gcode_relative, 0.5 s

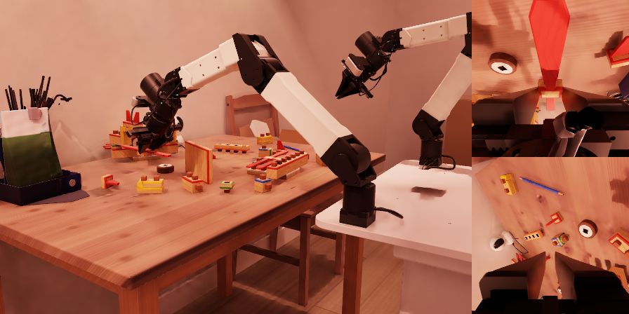R 307 -322 216, 70 9 -71, -69 35 -63, 11. L 629 262 87, 62 -10 -78, 17 99 1, 31. Camera -296 1139 334, 56 -80 -21, -82 -58 0

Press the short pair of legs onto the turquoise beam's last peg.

T1 G91 G1 X0.0 Y0.0 Z0.0 A0.0 B0.0 C0.0 S9.4
T2 G91 G1 X-58.0 Y-39.1 Z34.7 A0.9 B1.9 C-14.2 S18.2
